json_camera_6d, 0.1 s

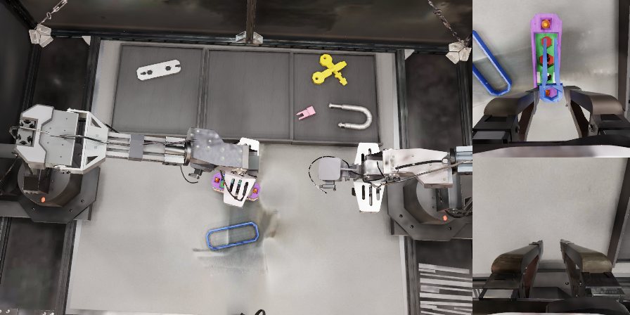R 285 65 970, -1 24 97, 5 -97 24, 20. L 26 60 973, 9 25 96, 26 -94 22, 27. Camera 1061, 0 -23 -97
{"right": {"position": [0.285, 0.065, 0.970], "rotation": [-0.999, -0.049, 0.006, 0.049, -0.970, 0.239], "gripper": 0.020}, "left": {"position": [0.026, 0.060, 0.973], "rotation": [-0.962, -0.228, 0.153, 0.258, -0.940, 0.221], "gripper": 0.027}}

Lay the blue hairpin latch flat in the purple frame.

{"right": {"position": [0.285, 0.065, 0.970], "rotation": [-0.999, -0.048, 0.005, 0.048, -0.970, 0.238], "gripper": 0.020}, "left": {"position": [0.020, 0.065, 0.975], "rotation": [-0.963, -0.234, 0.138, 0.260, -0.939, 0.223], "gripper": 0.000}}
